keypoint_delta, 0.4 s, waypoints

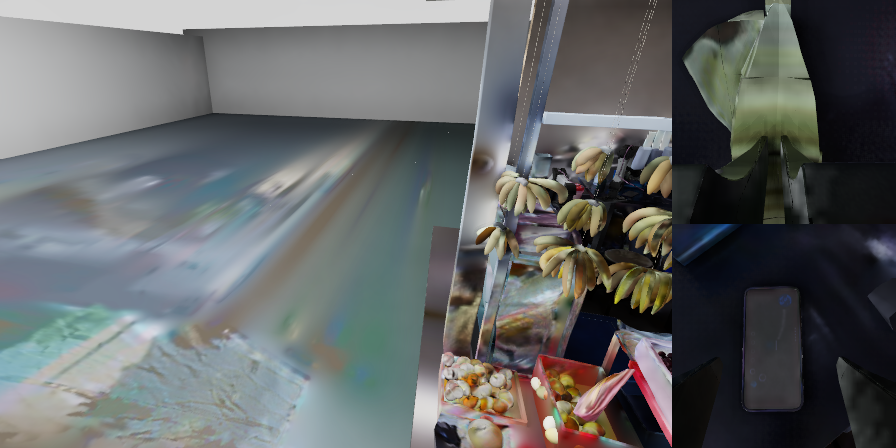R 2570 940 2999, 72 48 50, 56 4 -83, 86. L 1961 1257 3261, 10 88 47, 98 -1 -20, 9. Camera 1298, 0 41 91, 100 0 0

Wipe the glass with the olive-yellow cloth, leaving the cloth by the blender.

R500500500497500504502501496 L506501499491501501508500498
